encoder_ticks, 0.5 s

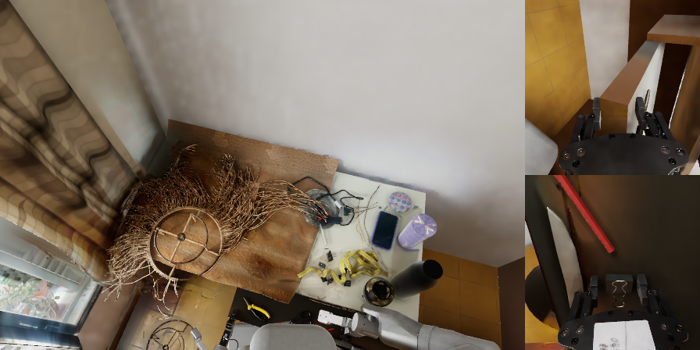R joints 32 66 -97 -109 27 42 6, 165 -258 -118, 3 8 -100, 96 -30 0, 44. L joints 37 11 10 -69 -89 4 -35, 215 182 -146, 87 -26 -41, 40 -12 91, 39. Camera 53 44 1311, 49 1 -87, 0 -100 -1
2411,2798,944,806,2358,2528,2111,44,2467,2176,2165,1258,1035,2093,1649,39

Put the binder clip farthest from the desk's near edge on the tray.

2431,2855,953,706,2366,2578,2115,44,2467,2176,2165,1258,1035,2093,1649,0
